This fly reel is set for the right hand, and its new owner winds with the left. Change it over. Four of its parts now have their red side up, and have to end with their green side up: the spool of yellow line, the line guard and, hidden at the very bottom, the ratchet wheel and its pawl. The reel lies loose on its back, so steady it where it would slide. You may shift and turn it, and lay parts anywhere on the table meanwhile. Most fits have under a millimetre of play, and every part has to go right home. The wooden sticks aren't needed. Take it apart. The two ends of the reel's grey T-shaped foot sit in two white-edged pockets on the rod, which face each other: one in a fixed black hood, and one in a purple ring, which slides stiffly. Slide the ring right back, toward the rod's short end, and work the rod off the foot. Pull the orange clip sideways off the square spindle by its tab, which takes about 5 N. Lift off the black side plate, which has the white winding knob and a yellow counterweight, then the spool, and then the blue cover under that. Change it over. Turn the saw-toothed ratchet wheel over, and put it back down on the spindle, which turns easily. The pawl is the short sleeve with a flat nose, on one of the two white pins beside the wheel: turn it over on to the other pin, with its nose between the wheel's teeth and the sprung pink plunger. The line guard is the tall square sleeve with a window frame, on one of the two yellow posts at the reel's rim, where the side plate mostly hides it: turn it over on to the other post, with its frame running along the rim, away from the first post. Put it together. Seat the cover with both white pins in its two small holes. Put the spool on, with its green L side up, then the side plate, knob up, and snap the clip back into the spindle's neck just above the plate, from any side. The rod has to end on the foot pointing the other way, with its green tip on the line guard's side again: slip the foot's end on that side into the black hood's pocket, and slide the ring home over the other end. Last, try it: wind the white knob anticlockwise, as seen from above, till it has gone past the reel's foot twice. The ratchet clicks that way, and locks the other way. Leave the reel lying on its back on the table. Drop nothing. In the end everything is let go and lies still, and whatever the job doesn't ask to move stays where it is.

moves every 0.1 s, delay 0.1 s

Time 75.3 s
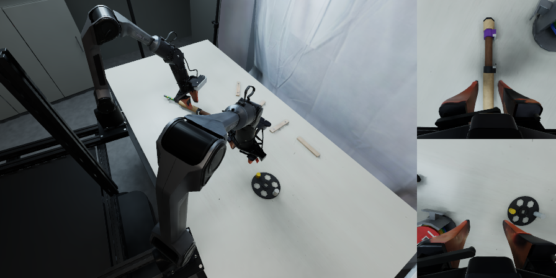C552 R533653354509599510569501428071 L486664426529594484449501414038

R464491527501492499509
R476492518501495499500
R474493516501495499514
R470494517501494499514
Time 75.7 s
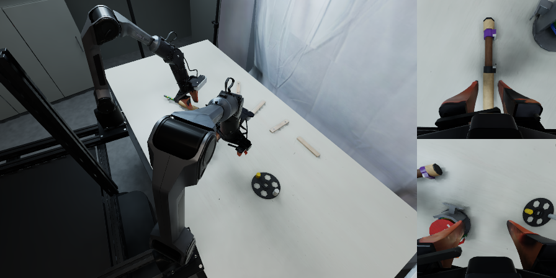C552 R522652361509599511574501433088 L486664426529594484449501414038

R463494520501493499507
R473494515500494499500
R472494513500495499500
R470495512500495499500
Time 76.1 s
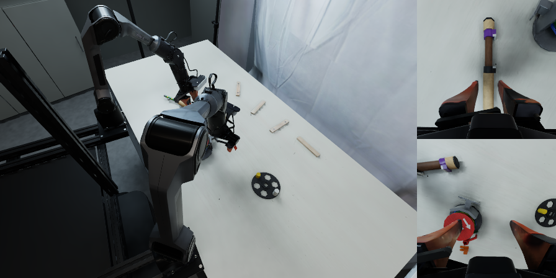C552 R512652366508599513578501438098 L486664426529594484449501414038

R466496512501494499500
R471496511501495499500
R477500508500496499500
R482503506500497499500
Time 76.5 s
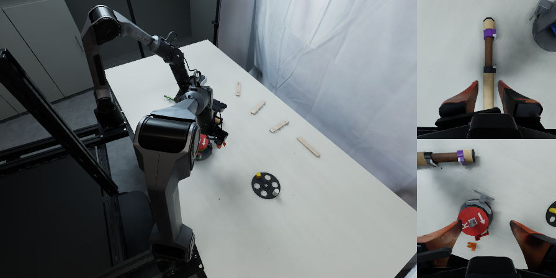C552 R502652368508599513582501442098 L486664426529594484449501414038

R485504506500497499500
R487505506501497499500
R489505505
R491505504
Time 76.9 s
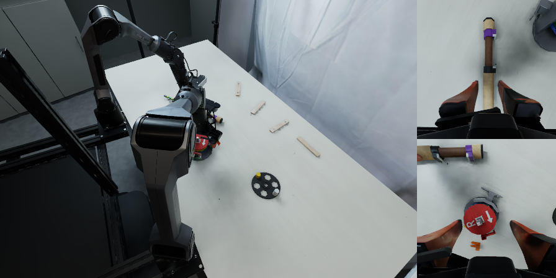C552 R497654370508599513583501444098 L486664426529594484449501414038

R491504504500498500500
R491504504
R491504504500497499500
R493503504
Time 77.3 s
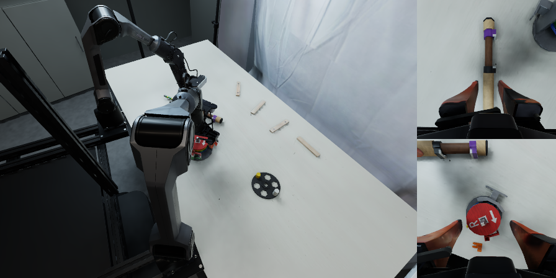C552 R495655370508599513584501445098 L486664426529594484449501414038

R495501503
R497500502
R498499501
R498499501
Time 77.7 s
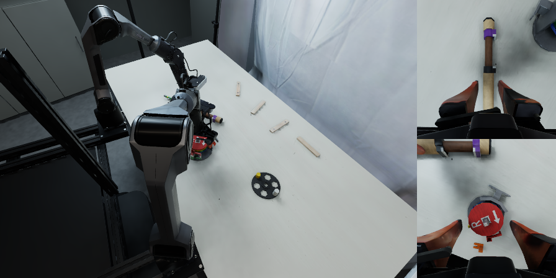C552 R494656371508599514584500446098 L486664426529594484449501414038

R498499501
R499499501
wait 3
R499504502
R499508503
R499509503501501500500
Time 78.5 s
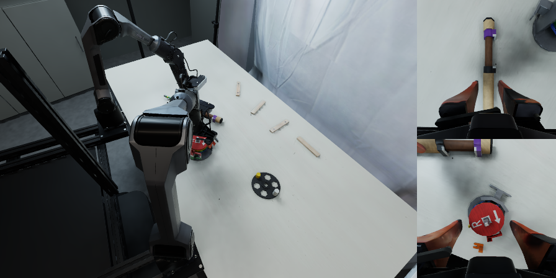C552 R494657371509599514585500447098 L486664426529594484449501414038

R500509502
R500509500
R500510500
R500511500
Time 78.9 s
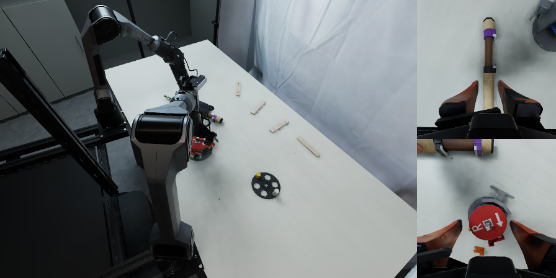C552 R493659372509599515584500446098 L486664426529594484449501414038

R500509499
R500506499
R500503499
R500502499
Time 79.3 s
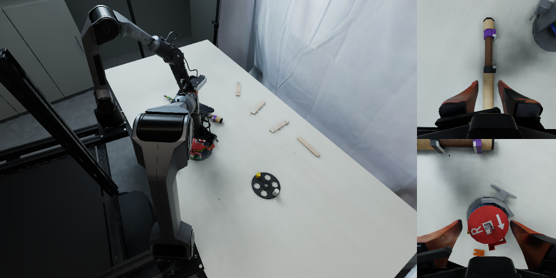C552 R493661372509599515584500446098 L486664426529594484449501414038

hold
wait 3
R500500499500500500460
R500500500500500500460
R500500500500500500460
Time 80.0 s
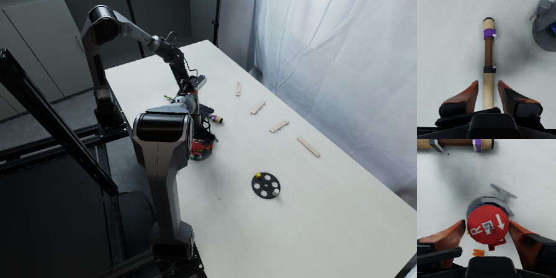C552 R493662372509599514584500446083 L486664426529594484449501414038

R500500500500500500460
R500500500500500500460
R500500500500500500460
R500488501
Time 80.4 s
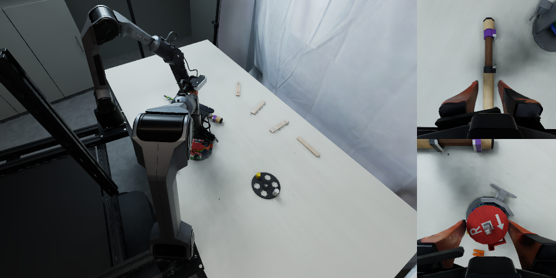C552 R493662372509599514584500446082 L486664426529594484449501414038

R500476503502500500490
R500466501501500500490
R500459500
R500468500
R500479500
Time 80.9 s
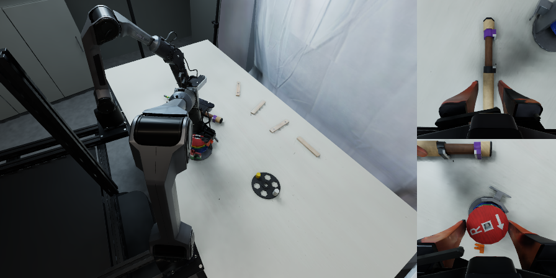C552 R494656372509599514584500446082 L486664426529594484449501414038

R499488500
R499490501
R499490502
R500490502
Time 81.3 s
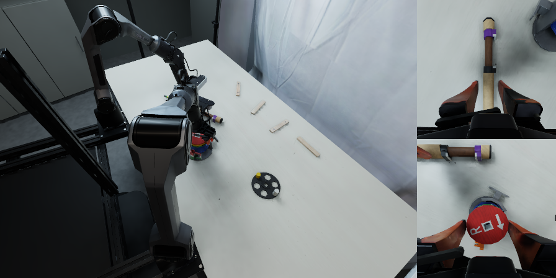C552 R494653371510599514584500446082 L486664426529594484449501414038

R500492502
R500495501
R500498500
hold
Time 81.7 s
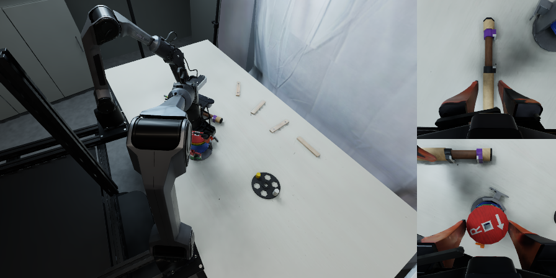C552 R493651372509598515584500446082 L486664426529594484449501414038

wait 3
R511494491499501500490
R522489483499502500490
R521490482
R522501477498502501490
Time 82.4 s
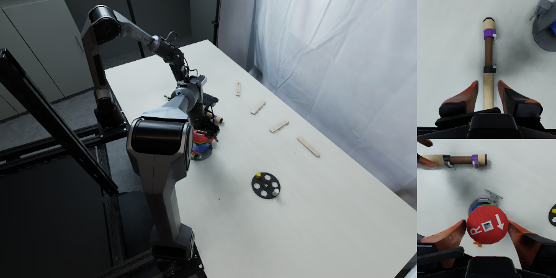C552 R498647370509598516583501445082 L486664426529594484449501414038

R524511473498502501490
R528516471
R527516471499502500490
R526516471
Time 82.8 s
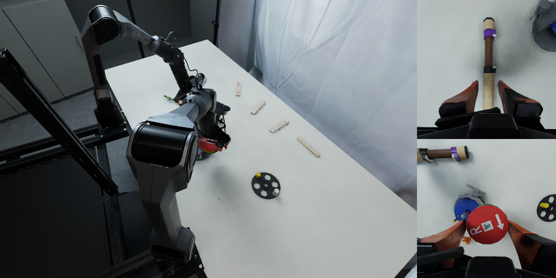C552 R506650360509599513582500442082 L486664426529594484449501414038

R524515470500502500490
R522516468501503500490
R520516466501503500490
R518516466501503500490
